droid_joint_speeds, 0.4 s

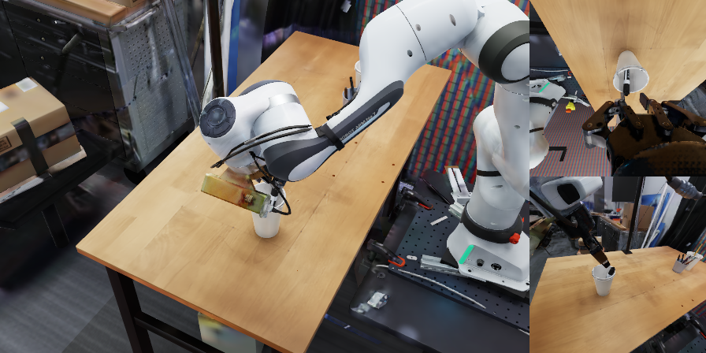R joints 45 13 1 -106 -24 97 137, 438 300 164, 6 -51 -86, 99 11 1, 36. Camera -50 1011 989, 42 -60 -69, -82 -57 0

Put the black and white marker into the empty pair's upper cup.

[0.03, -0.13, 0.05, 0.21, 0.02, -0.35, -0.06, 0.00]
